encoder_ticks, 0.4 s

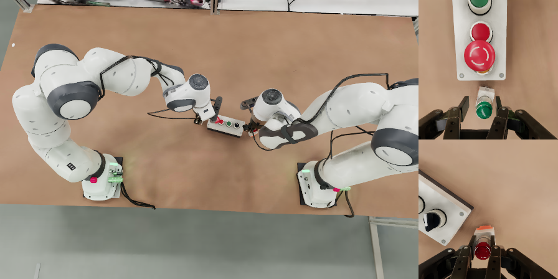R joints 27 -1 29 -160 5 159 29, 211 -212 65, -1 0 -100, 39 -92 0, 28. L joints -40 23 -21 -128 17 147 31, 268 51 58, -1 0 -100, -97 23 1, 48. Camera -169 1 1180, 28 0 -96, 4 -100 1
2352,2037,2383,229,2108,3853,2381,28,1597,2310,1804,591,2239,3717,2403,48

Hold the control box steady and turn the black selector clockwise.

2362,1952,2387,248,2169,3758,2343,46,1705,2275,1709,525,2103,3852,2530,88
